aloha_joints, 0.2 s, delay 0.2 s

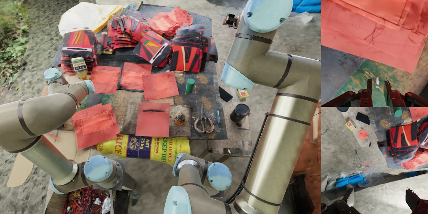R joints 75 -117 84 -107 -94 3, 423 -273 660, 72 -26 -64, 33 94 -1, 87. L joints 110 -75 118 -134 -90 -23, 420 574 36, 0 0 -100, -70 72 0, 22. Camera -118 -14 1054, 48 3 -88, 6 -100 0
[1.921, -1.306, 2.064, -2.339, -1.576, -0.407, 0.25, 1.316, -2.037, 1.460, -1.874, -1.643, 0.056, 0.99]

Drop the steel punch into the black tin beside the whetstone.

[1.924, -1.282, 2.074, -2.374, -1.576, -0.405, 0.25, 1.316, -2.037, 1.460, -1.874, -1.643, 0.056, 1.00]
